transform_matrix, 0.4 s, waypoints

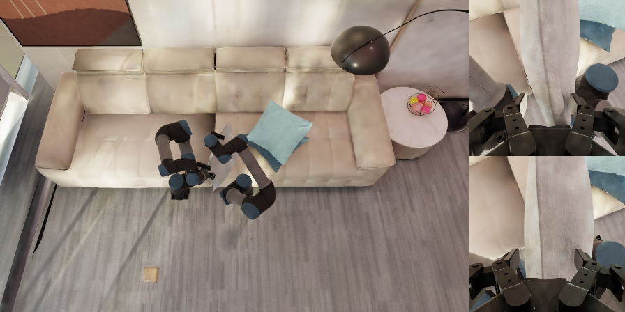R 117 -61 918, 28 -8 -96, -38 -92 -4, 70. L -39 -8 884, 51 -25 -83, -39 -92 4, 55. Camera -914 -184 2895, 44 0 -90, 0 -100 0
right matrix: 0.881 -0.380 0.282 0.117 -0.374 -0.924 -0.076 -0.061 0.289 -0.038 -0.956 0.918; gripper: 0.070
left matrix: 0.768 -0.392 0.506 -0.039 -0.304 -0.919 -0.250 -0.008 0.563 0.038 -0.825 0.884; gripper: 0.055

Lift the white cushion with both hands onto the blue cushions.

right matrix: 0.802 -0.535 0.267 0.217 -0.478 -0.842 -0.250 -0.122 0.358 0.072 -0.931 0.988; gripper: 0.033
left matrix: 0.708 -0.545 0.449 0.071 -0.350 -0.823 -0.448 -0.049 0.613 0.160 -0.773 0.944; gripper: 0.016
